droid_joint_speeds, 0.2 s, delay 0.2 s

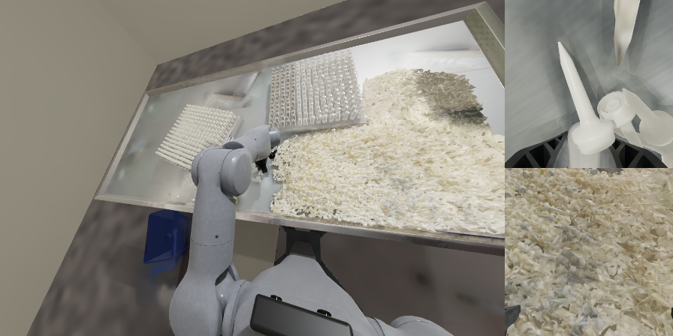R joints -5 40 -4 -99 60 10 64, 250 -492 206, 69 42 -59, 51 -86 -1, 82. L joints 160 95 -93 -68 -94 41 -48, 437 241 15, -19 40 -90, -90 -44 0, 18. Camera 182 -4 725, 32 34 -88, 12 -94 -32

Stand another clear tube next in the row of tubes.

[0.00, 0.00, 0.00, 0.00, 0.00, 0.00, 0.00, 0.01, -0.42, 0.02, 0.03, -0.21, 0.12, -0.04, -0.30, 0.90]
